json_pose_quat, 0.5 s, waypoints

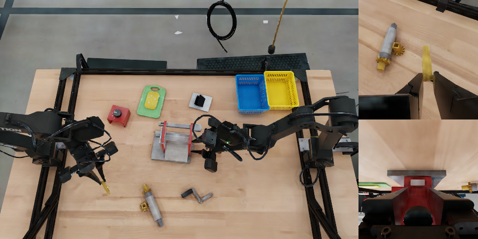R 39 -42 43, 9 81 -58, -99 11 0, 33. L -100 249 132, -58 -41 -70, -53 85 -5, 10. Camera -297 2 1028, 41 1 -91, 1 -100 -1
{"right": {"position": [0.039, -0.042, 0.043], "rotation": [0.341, -0.594, 0.662, 0.304], "gripper": 0.033}, "left": {"position": [-0.100, 0.249, 0.132], "rotation": [0.363, 0.246, -0.889, 0.129], "gripper": 0.010}}

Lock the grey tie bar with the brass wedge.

{"right": {"rotation": [0.343, -0.593, 0.661, 0.306], "gripper": 0.032}, "left": {"position": [-0.041, 0.189, 0.147], "rotation": [0.143, 0.202, -0.957, 0.151], "gripper": 0.000}}
